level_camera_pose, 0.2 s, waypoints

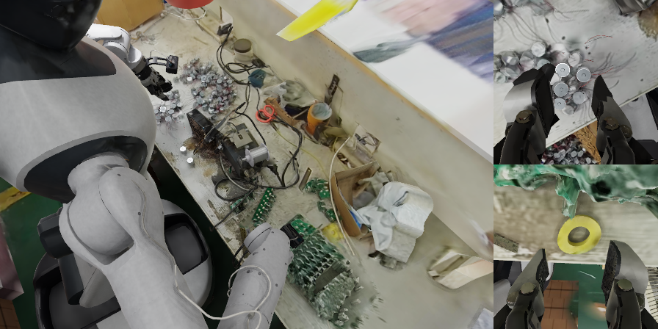R 57 943 204, 4 100 4, 63 0 -78, 53. L -309 848 821, 42 90 3, 8 0 -100, 31. Camera 985, 0 86 52, 100 1 0
R514736301504600504563500422053 L423712455542590503508500400031

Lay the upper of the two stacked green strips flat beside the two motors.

R516728301505600504563500422052
